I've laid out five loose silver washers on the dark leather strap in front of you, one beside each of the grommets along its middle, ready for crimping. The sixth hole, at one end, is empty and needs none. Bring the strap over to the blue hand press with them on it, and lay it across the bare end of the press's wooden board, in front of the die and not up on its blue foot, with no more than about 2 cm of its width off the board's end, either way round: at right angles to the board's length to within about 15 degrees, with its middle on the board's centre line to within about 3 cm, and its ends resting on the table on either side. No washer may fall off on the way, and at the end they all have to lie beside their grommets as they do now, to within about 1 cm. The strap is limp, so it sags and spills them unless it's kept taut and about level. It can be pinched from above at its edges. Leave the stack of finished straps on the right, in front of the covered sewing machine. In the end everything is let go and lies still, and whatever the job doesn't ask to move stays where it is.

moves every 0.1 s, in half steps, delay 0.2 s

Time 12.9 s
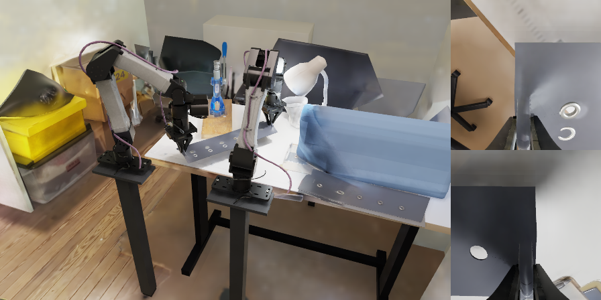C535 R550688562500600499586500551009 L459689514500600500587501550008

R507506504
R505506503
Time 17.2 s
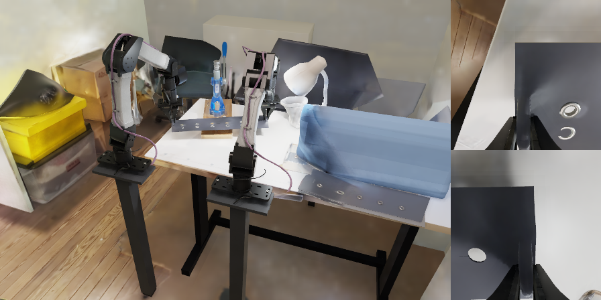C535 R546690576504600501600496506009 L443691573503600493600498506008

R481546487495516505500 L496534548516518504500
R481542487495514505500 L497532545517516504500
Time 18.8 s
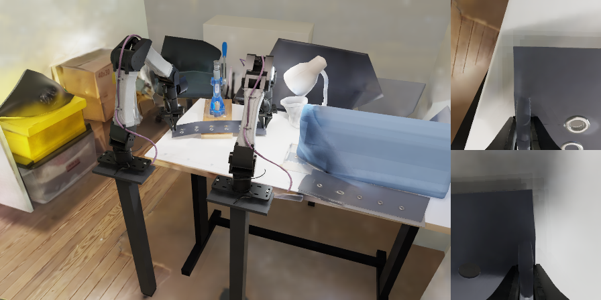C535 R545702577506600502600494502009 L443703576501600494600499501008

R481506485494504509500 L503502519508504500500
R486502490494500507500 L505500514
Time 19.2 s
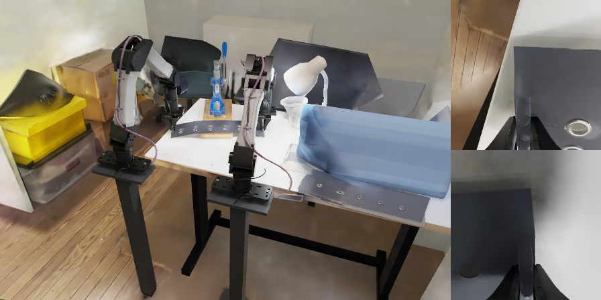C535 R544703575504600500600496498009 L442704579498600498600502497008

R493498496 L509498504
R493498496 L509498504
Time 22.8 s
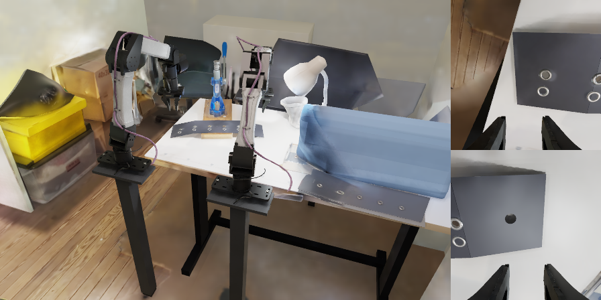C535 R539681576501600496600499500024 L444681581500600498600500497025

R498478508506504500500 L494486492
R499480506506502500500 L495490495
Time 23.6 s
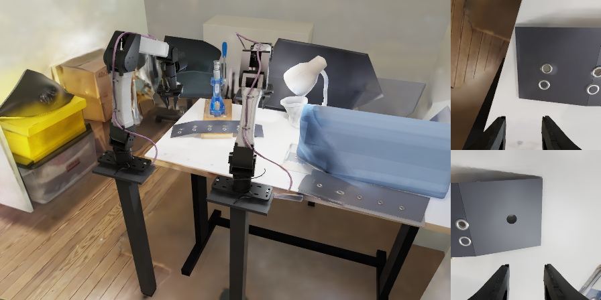C535 R539677577502600500600497498024 L443678580500600499600500497025

R500508498
R500508498
R500508498
R500508498
R500506500
R500504500
R501504502
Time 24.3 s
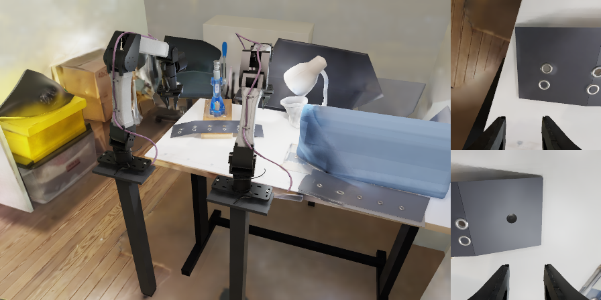C535 R539678576502600499600498498024 L443678580500600499600500497025

R502504500
hold
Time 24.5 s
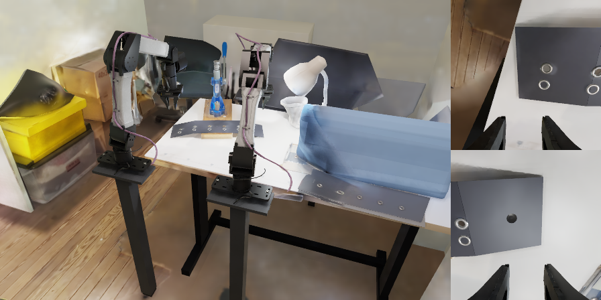C535 R539678576502600499600498498024 L443678580500600499600500497025

hold
hold
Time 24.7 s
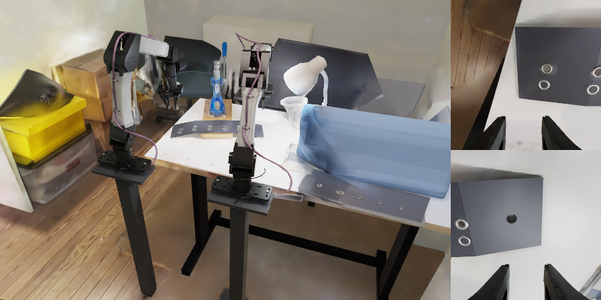C535 R539678576502600500600498498024 L443678580500600499600500497025

hold
hold
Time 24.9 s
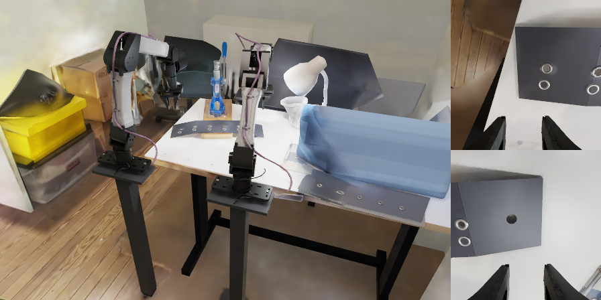C535 R539678576502600500600498498024 L443678580500600499600500497025

hold
hold
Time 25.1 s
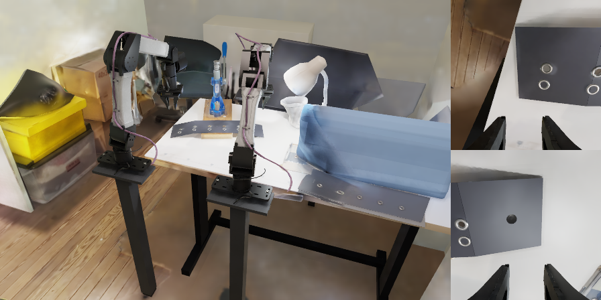C535 R539678576502600500600498498024 L443678580500600499600500497025

hold
hold
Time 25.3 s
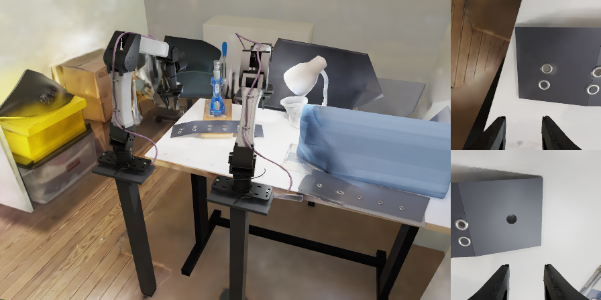C535 R539678576502600500600498498024 L443678580500600499600500497025

hold
hold
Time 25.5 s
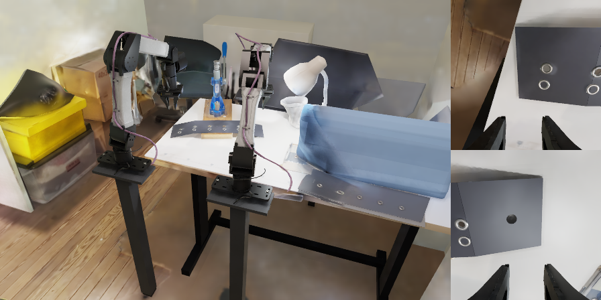C535 R539678576502600500600498498024 L443678580500600499600500497025

done
